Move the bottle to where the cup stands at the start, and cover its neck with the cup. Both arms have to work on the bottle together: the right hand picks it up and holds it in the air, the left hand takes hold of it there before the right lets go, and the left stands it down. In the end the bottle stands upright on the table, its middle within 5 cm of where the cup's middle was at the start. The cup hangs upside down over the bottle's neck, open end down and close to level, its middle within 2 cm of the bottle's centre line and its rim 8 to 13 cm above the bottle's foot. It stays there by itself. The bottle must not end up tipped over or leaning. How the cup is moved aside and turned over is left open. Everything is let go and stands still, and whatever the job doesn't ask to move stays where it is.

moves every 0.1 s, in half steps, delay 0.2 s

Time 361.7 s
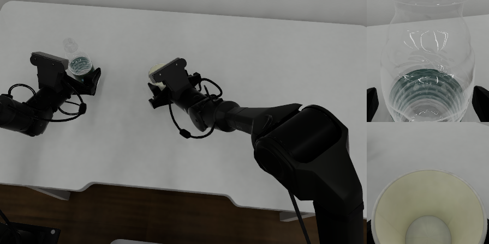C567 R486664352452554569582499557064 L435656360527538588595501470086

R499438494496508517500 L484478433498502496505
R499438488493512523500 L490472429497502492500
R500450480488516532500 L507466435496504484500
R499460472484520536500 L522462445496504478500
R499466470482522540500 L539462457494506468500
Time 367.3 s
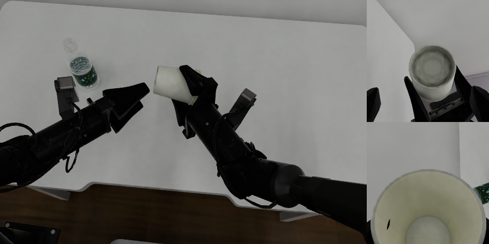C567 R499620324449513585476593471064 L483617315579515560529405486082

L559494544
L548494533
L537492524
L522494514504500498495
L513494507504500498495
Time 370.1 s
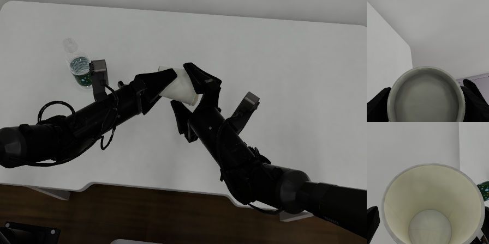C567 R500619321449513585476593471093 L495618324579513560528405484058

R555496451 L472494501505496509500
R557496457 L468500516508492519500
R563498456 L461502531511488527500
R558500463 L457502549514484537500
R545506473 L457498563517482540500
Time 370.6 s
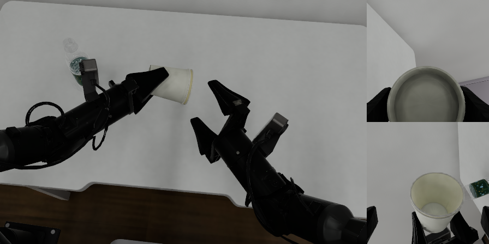C567 R510617311450512585475593472095 L491617324577514562531406483058

R524510485 L456494570517482542500
R511512491 L452494570515482543500
R506512495 L447494566513482545500
R504512496 L445496565511484547500
R504512496 L441496561507484547500
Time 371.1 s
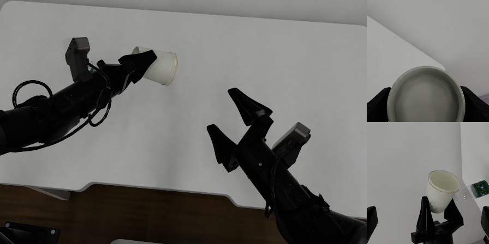C567 R518615306450510586475593474095 L483618336564527572556420479058

R504512496 L438496557503486548500
R502510498 L435496552500490548500
R500506500 L433496548498492551500
L432496540496496551500
L431496534494498553500
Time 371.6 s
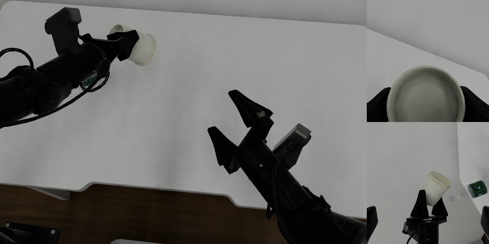C567 R518616305449512585475593472095 L470616349545541579581445483058

L431494526490502551500
L430492522488506552500
L433490512485510548500
L436488505483514544500
L437486499481518542500
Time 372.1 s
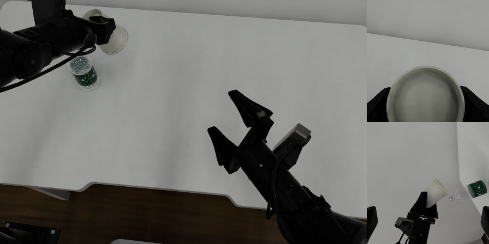C567 R518616305449512585475593472095 L457613356529557577595474483058

L441486495480520539500
L443492496481518530500
L446498500484514522500
L458502503490510515500
L466506506493506509500
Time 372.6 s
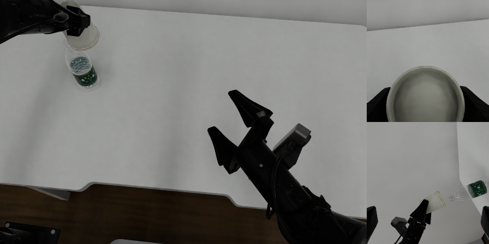C567 R518616305449512585475593472095 L447610357521570568597496474058

L473508507496504504500
L475508509
L479506508
L481504508
L481502508
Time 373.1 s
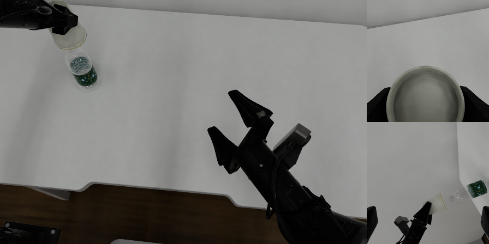C567 R518616305449512585475593472095 L439611359520574564595501470058

L481502508
L485502506
L488502503
L494502501
L496500500
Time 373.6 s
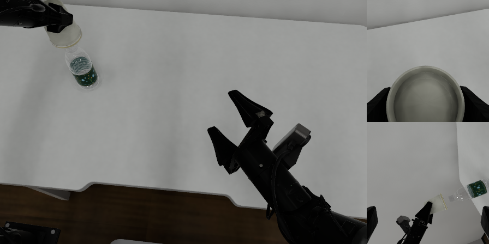C567 R518616305449512585475593472095 L436612360520574564595501469058

hold
L496498498
L496498498
hold
hold
hold
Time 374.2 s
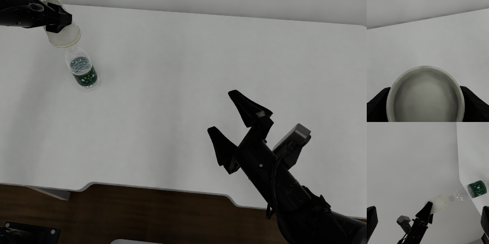C567 R518616305449512585475593472095 L436612361520574564595501469058

hold
L500512500
L500524500
L500546500
L500566500
L498576502
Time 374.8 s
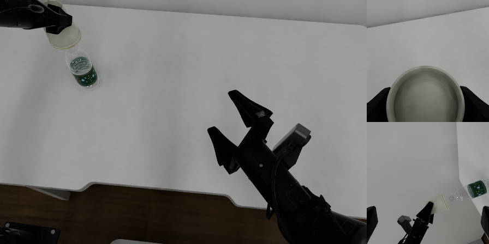C567 R518616305449512585475593472095 L436613360520575563595501469058

L498578502
L500568504
L498560502
L498548502
L498540502
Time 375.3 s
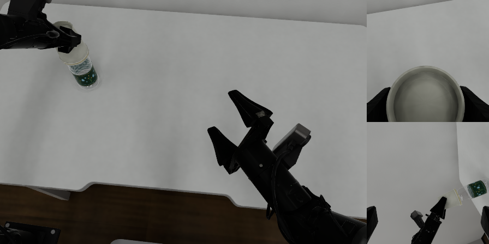C567 R518616305449512585475593472095 L436627360520575563595500469058

L498532502
L498526500
L498518498500500502525
L500512498498500502524
L500508498498500500514
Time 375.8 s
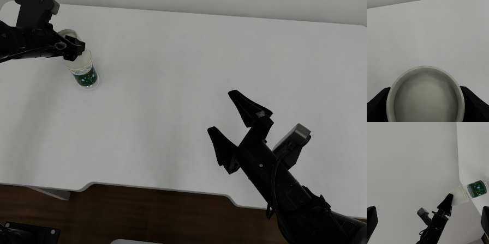C567 R518616305449512585475593472095 L436633360521574564595500469063

L500508498
L500506498
L500506498
L500506498
L497500492
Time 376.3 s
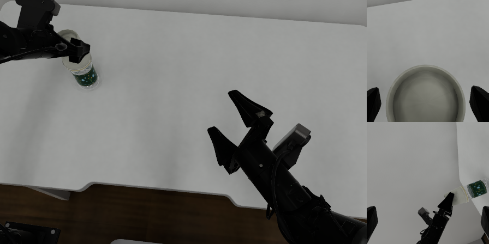C567 R518616305449512585475593472095 L436634360521575563595500469082

L497494488
L493476477500500500515
L490460467500500500515
L485438457500500502508
L484426451
L484422451
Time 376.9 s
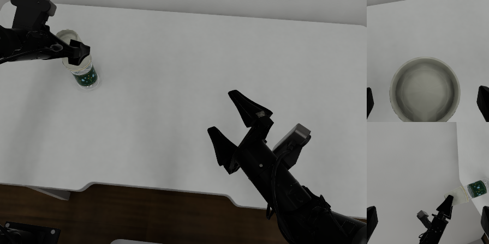C567 R518616305449512585475593472095 L435631357521575563595500469096

L485422457
L488436469
L492450479
L495470489
L497480494
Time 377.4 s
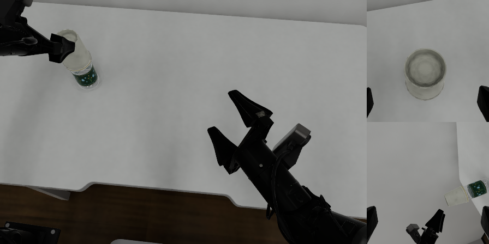C567 R518616305449512585475593472095 L433619350520575562595501468096

L498486496
L498486498
L498486498
L498486498
L498490498
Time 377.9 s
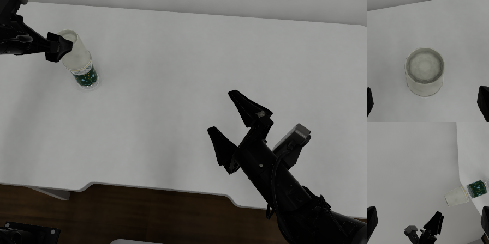C567 R518616305449512585475593472095 L432616348520576562595501468096

L498494500
hold
hold
hold
hold
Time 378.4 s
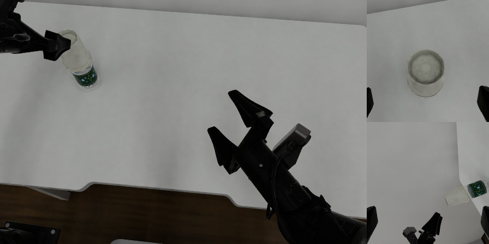C567 R518616305449512585475593472095 L432615348520575563595501469096

hold
hold
hold
hold
hold
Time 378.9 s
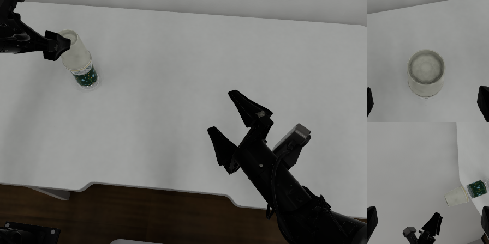C567 R518616305449512585475593472095 L432615348520575563595501469096

hold
hold
hold
hold
hold
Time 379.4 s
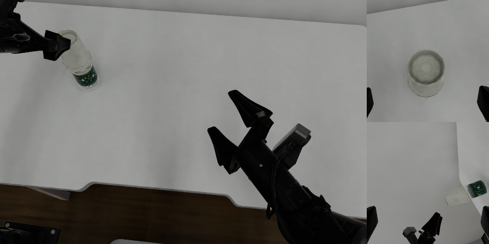C567 R518616305449512585475593472095 L432615348520575563595501469096

done
